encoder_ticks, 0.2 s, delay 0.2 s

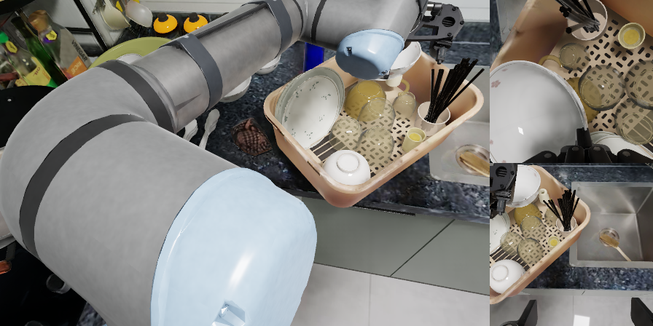R joints -71 -52 -112 -77 82 15, 369 -307 428, 50 2 -87, 3 -100 0, 88. L joints -110 -112 -84 -54 93 76, 631 -113 233, 33 -6 -94, -94 10 -33, 2. Camera 52 -4 761, 49 21 -85, 21 -97 -12
1240,1454,774,1169,2977,2214,88,793,771,1088,1431,3109,2916,2

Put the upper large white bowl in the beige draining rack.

1240,1454,774,1169,2977,2214,88,793,760,1058,1472,3110,2916,0
